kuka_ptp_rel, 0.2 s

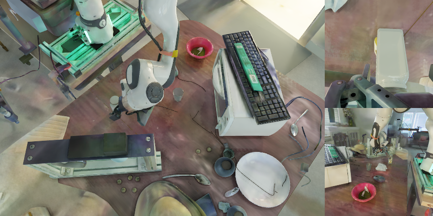R joints 35 58 -54 -123 29 124 122, 341 -235 67, -59 -18 -79, 29 -96 0, 88. Camera 812 -442 965, -30 34 -89, 76 65 -1

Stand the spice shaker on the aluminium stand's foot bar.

PTP_REL {A1 0.19, A2 -0.14, A3 0.06, A4 -0.32, A5 0.03, A6 0.19, A7 0.07}
GRIP(88.0)
